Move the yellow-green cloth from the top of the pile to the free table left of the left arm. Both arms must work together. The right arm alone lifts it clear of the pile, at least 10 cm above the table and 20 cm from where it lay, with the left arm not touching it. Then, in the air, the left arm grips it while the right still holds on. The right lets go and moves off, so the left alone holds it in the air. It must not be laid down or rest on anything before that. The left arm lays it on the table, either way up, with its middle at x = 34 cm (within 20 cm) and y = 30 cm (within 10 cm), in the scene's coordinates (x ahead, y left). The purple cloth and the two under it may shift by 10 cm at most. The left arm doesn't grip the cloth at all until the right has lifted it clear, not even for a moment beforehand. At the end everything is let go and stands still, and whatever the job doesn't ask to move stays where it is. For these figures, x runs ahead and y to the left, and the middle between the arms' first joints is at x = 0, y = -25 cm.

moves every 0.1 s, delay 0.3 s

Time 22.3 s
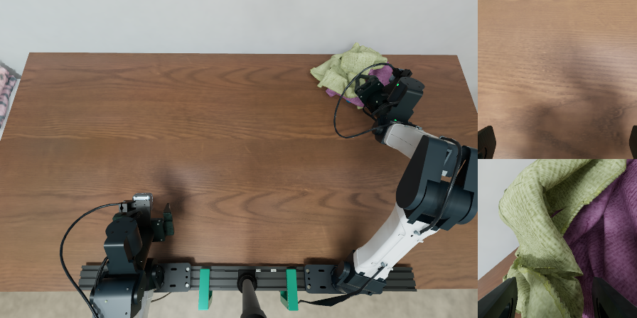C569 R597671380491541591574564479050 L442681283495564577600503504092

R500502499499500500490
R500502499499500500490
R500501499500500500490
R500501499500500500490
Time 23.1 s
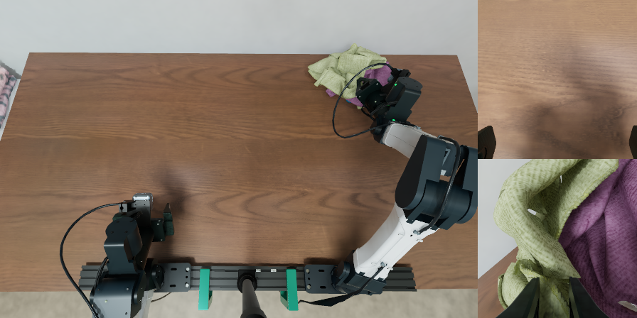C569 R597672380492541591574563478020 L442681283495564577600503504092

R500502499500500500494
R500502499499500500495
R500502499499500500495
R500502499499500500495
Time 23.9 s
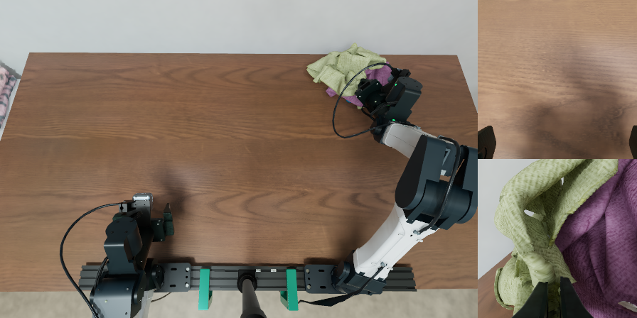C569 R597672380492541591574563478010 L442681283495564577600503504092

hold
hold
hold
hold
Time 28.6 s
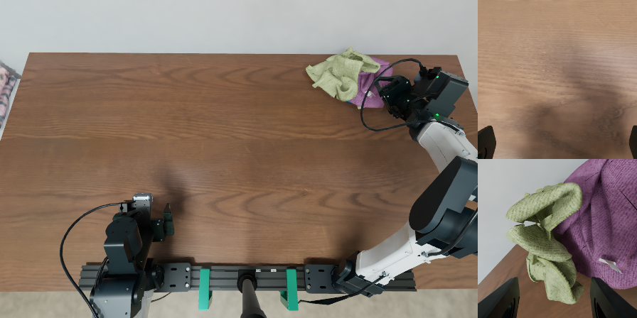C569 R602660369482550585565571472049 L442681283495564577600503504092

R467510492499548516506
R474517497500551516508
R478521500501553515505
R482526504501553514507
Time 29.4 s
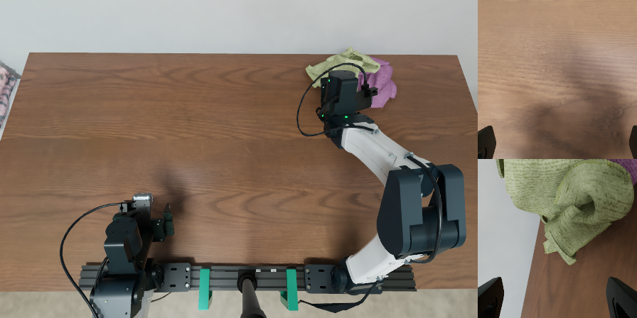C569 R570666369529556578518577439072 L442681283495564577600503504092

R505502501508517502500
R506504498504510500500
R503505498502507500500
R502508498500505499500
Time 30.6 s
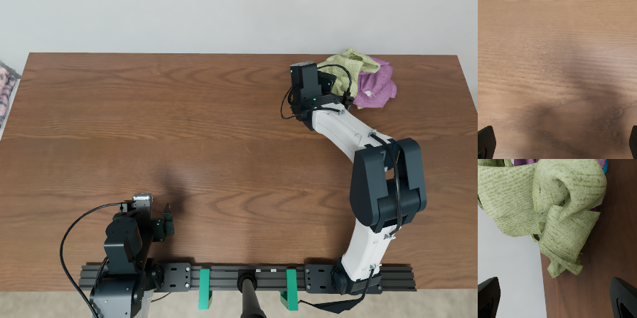C569 R567669371553553566489582443075 L442681283495564577600503504092

R500502498
R500502498
R500502498
R500502499
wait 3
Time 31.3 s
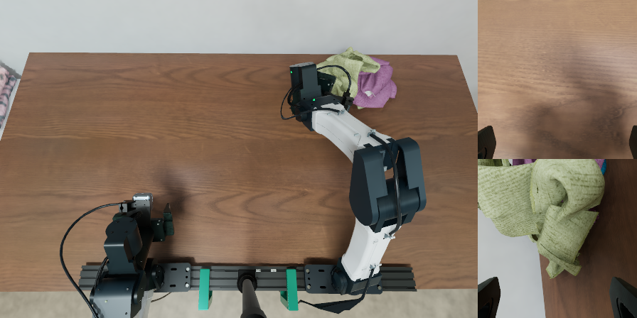C569 R567670371553553566489582443075 L442681283495564577600503504092

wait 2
R508508511495503505500
R517516521491505510500
R519517532492506515495
R523512535495507517495
R513503526499505513500
R503498517503502509500
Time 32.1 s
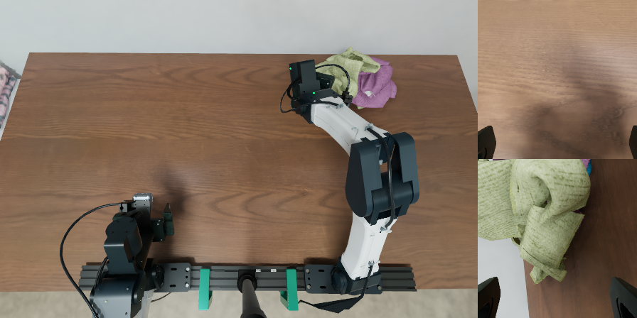C569 R569675373553562559486574435074 L442681283495564577600503504092

R499495509503501506500
R499494507503500504500
R500493507503500503500
R501493507502501502500
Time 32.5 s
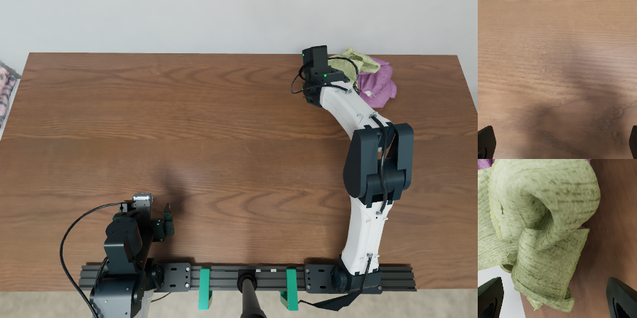C569 R574679379549570552475569432071 L442681283495564577600503504092

R502493506502501502500
R502496504
hold
R502502500
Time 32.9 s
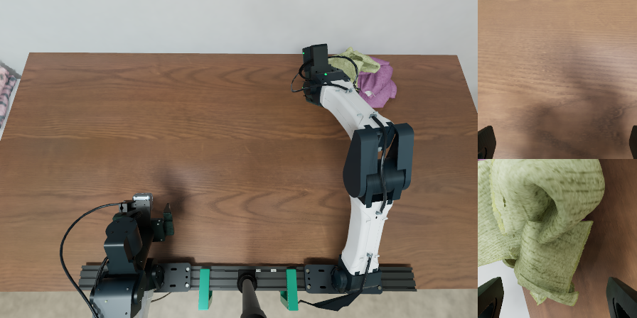C569 R573677380547570554473570433071 L442681283495564577600503504092

R502501500
R502501499
hold
hold
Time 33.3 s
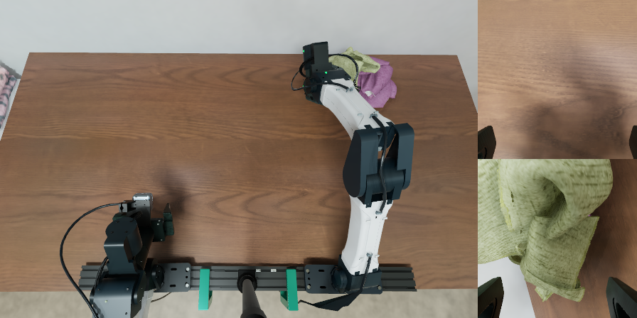C569 R573677381547570554473570434071 L442681283495564577600503504092

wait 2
R502502501
R503504503
R505506504500501501500
R505507506
R504505507
R503504507
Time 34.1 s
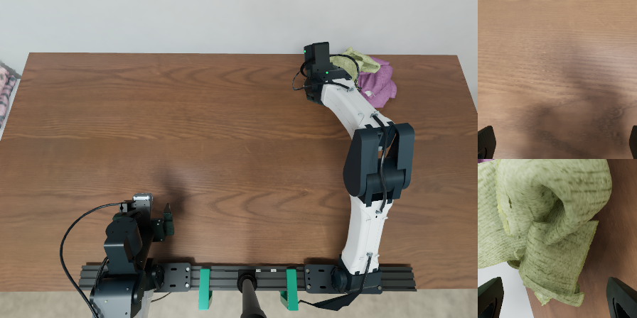C569 R574678381547570553472569433071 L442681283495564577600503504092

R503503507502500501500
R503504507
R503504507
R503505507
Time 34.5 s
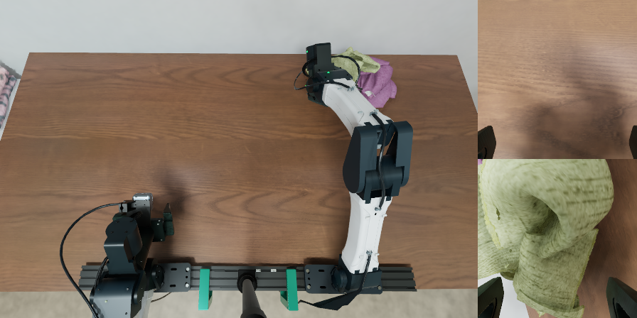C569 R576680382547571552471569434071 L442681283495564577600503504092

R503505508500500501500
R503505508
R504505507
R502504504
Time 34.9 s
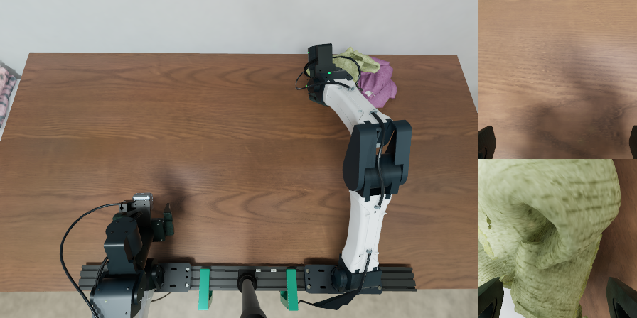C569 R578682383547571553470569434071 L442681283495564577600503504092

R502504505
R502504506
R503505507
R504506507
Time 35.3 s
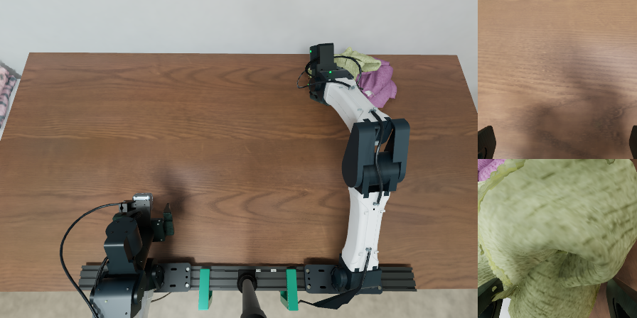C569 R579684385547571552469569434071 L442681283495564577600503504092

R503505507
R503505507
R503505507
R504505507
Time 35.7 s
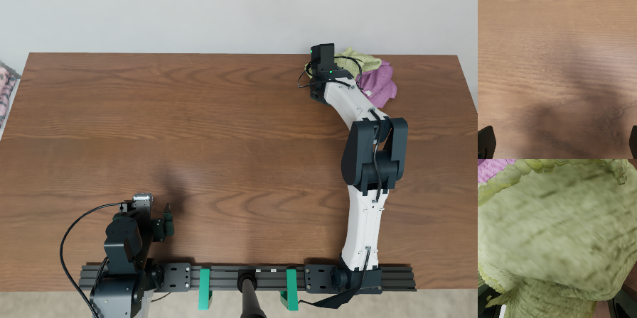C569 R580686386547572552468568435071 L442681283495564577600503504092

R503505506
R502503504
R501502503
R501501502
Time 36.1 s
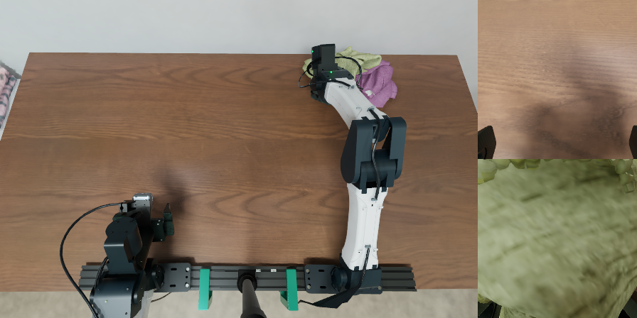C569 R581688388547571552468569435071 L442681283495564577600503504092

R501501503
R501501502
R501501502
hold
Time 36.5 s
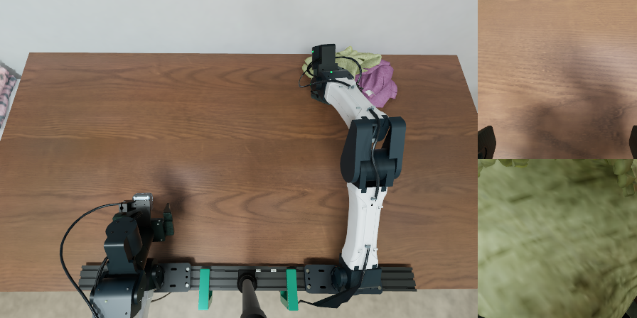C569 R581688388547571552468569435071 L442681283495564577600503504092

hold
hold
hold
hold
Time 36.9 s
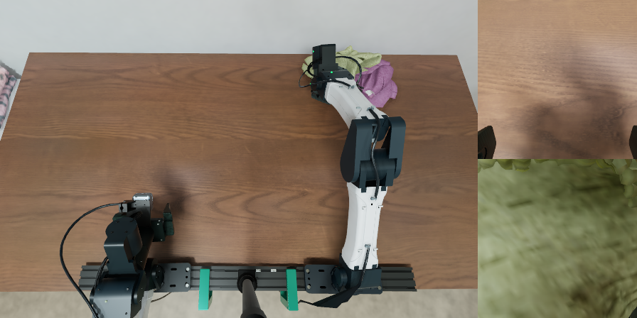C569 R582688389547571553469569434071 L442681283495564577600503504092

hold
R499500501501500500486
R498500501501500500486
R498501501500500500494
R497502501
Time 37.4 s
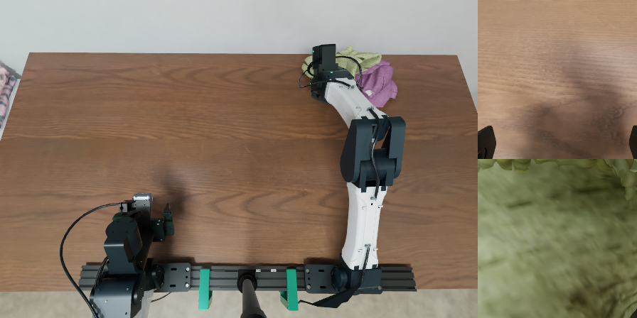C569 R582688389547571553469569434067 L442681283495564577600503504092

R498504502
R499505501
R500506501
R501507501
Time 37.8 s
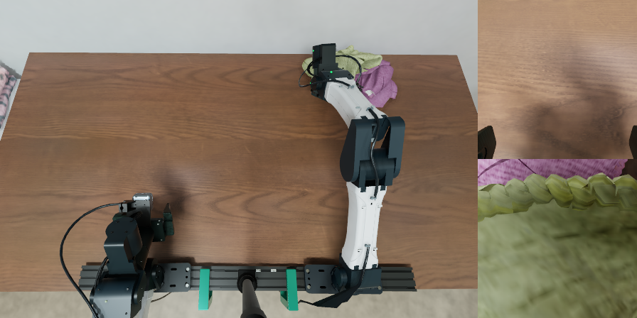C569 R581688390546570554469570435057 L442681283495564577600503504092

R500506500
R500505498
R500505497
R500504497
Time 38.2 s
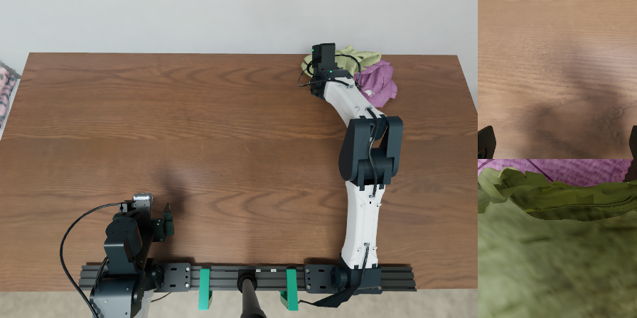C569 R581689391546570554469570436057 L442681283495564577600503504092

R500505497
R500505497
R500504497
R500504497
R500504497
R500504498
R500504498
R500504498
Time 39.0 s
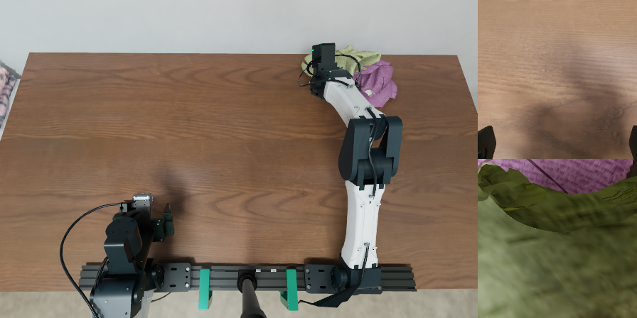C569 R581689391546570554469570436057 L442681283495564577600503504092

R500503499
R500502499
R500502499
R500502499
